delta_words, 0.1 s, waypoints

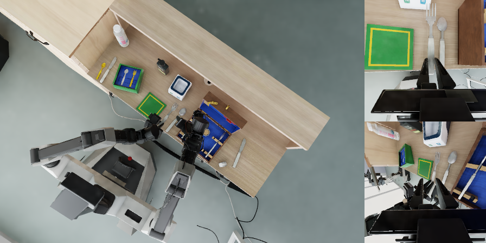R -6 1325 171, -39 68 62, 66 68 -32, 28. L -110 1449 161, 50 71 49, 79 -14 -59, 15. Camera 1499, 0 99 12, 100 0 0

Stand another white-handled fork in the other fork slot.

R close 1 L left 1 up 36 near 1 tipnear 5 ccw 2 tipright 9 close 15
